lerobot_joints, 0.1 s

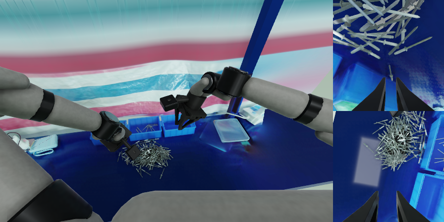R joints -39 39 -51 -121 -13 35 -78, 426 15 179, -17 38 -91, 92 40 -1, 22. L joints 53 150 46 -130 8 27 -40, 442 270 35, 21 27 -94, -80 61 0, 13. Torso joints 658. Base. Camera 63 62 618, 70 0 -71, -1 -100 0
{"right_j1.pos": -38.6, "right_j2.pos": 39.5, "right_j3.pos": -51.5, "right_j4.pos": -121.2, "right_j5.pos": -12.6, "right_j6.pos": 35.0, "right_j7.pos": -78.1, "right_grip.pos": 24, "left_j1.pos": 52.5, "left_j2.pos": 150.4, "left_j3.pos": 45.6, "left_j4.pos": -130.4, "left_j5.pos": 7.9, "left_j6.pos": 27.2, "left_j7.pos": -40.1, "left_grip.pos": 14, "t1.pos": 658.3, "forward.pos": 0.0, "left.pos": 0.0, "turn_left.pos": 0.0}

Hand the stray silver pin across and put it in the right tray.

{"right_j1.pos": -38.6, "right_j2.pos": 39.5, "right_j3.pos": -51.5, "right_j4.pos": -121.2, "right_j5.pos": -12.6, "right_j6.pos": 35.0, "right_j7.pos": -78.1, "right_grip.pos": 23, "left_j1.pos": 53.7, "left_j2.pos": 150.9, "left_j3.pos": 45.6, "left_j4.pos": -129.3, "left_j5.pos": 7.9, "left_j6.pos": 27.2, "left_j7.pos": -39.7, "left_grip.pos": 15, "t1.pos": 658.3, "forward.pos": 0.0, "left.pos": 0.1, "turn_left.pos": 0.0}
